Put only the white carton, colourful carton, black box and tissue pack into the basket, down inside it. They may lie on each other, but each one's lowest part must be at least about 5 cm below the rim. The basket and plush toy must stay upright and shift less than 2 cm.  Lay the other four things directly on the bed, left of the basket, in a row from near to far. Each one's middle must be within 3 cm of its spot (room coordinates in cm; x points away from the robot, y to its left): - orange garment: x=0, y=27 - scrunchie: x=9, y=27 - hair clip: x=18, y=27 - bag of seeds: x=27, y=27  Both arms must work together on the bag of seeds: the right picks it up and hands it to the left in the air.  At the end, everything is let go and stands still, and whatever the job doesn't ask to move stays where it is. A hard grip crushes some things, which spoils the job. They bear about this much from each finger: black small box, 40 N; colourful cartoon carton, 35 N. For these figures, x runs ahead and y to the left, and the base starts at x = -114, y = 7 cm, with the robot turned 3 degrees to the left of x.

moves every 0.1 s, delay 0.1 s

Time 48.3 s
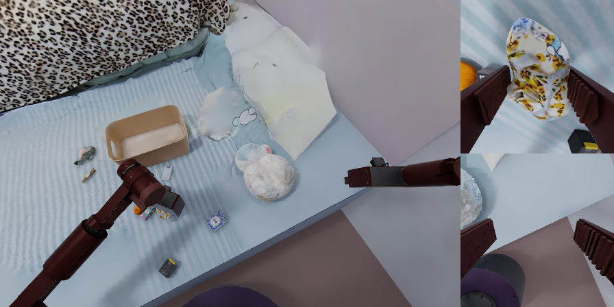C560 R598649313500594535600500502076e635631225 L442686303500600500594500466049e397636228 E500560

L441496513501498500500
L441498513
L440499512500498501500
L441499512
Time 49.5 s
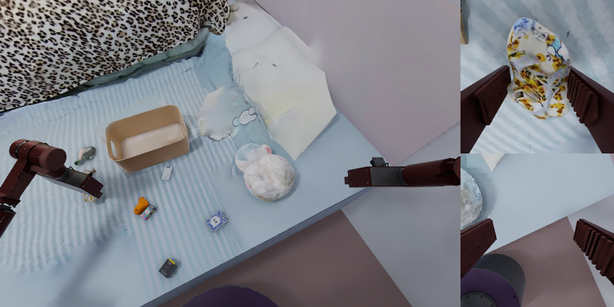C560 R598649313500594535600500502076e635631225 L376692317499600501596501473049e368628227 E500560

L499513499
L500509500
L500505500500501500525
L500501500500501500525
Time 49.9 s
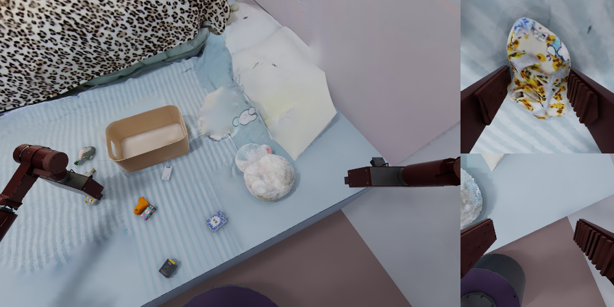C560 R598649313500594535600500502076e635631225 L375696316499600501596501472065e368628226 E500560

L500500501500500500508
hold
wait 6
L501488499
L502476499
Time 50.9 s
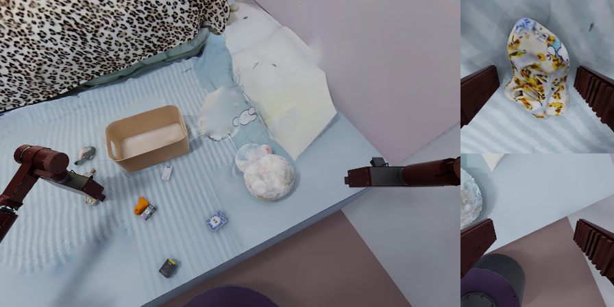C560 R598649313500594535600500502076e635631225 L376695316499600500596501472073e369628226 E500560

L518475496500490500509
L535479492500481500509
L541487492500477499500
L541494491500473499500
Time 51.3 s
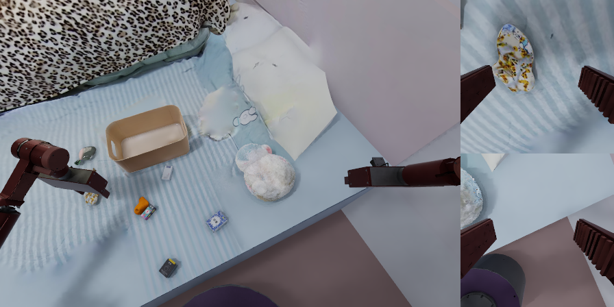C560 R598649313500594535600500502076e635631225 L387685314499600500600501497082e375631226 E500560

L539497491500472500500
L539499491500473500500
L539500491500473499500
L540500491500472499500
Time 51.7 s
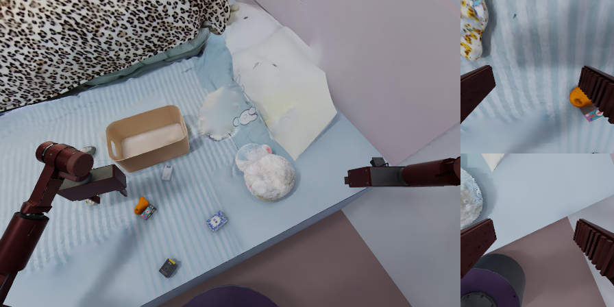C560 R598649313500594535600500502076e635631225 L404685310499600500592501540082e390636225 E500560

L538500491500475500500
L537500491500478500500
L530500493500484499500
L524500494500489499500
